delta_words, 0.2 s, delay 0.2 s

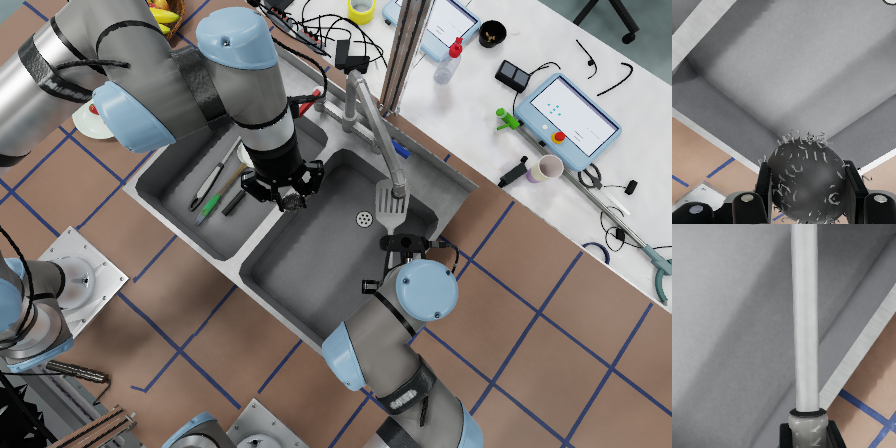R 113 732 -9, 0 100 0, 100 0 -5, 20. L -84 594 147, 8 93 -35, 99 -2 15, 39. Camera 976, -1 98 18, 100 1 0

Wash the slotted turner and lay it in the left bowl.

R right 0 close 20 L right 32 down 26 near 42 tipaway 1 ccw 1 tipleft 2 close 39
